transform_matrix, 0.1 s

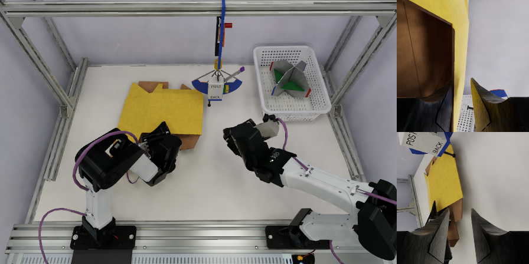R 293 -95 177, 87 11 -48, -32 -61 -72, 31. L 383 142 71, 90 35 -25, 24 5 97, 24. Camera -167 1 954, 51 1 -86, 0 -100 -1
right matrix: 0.375 -0.316 0.872 0.293 -0.781 -0.614 0.114 -0.095 0.500 -0.723 -0.477 0.177; gripper: 0.031
left matrix: -0.353 0.243 0.904 0.383 0.935 0.053 0.351 0.142 0.037 0.969 -0.246 0.071; gripper: 0.024

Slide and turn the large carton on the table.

right matrix: 0.374 -0.316 0.872 0.293 -0.781 -0.614 0.112 -0.095 0.500 -0.723 -0.476 0.177
left matrix: -0.366 0.303 0.880 0.367 0.929 0.063 0.365 0.151 0.055 0.951 -0.305 0.065
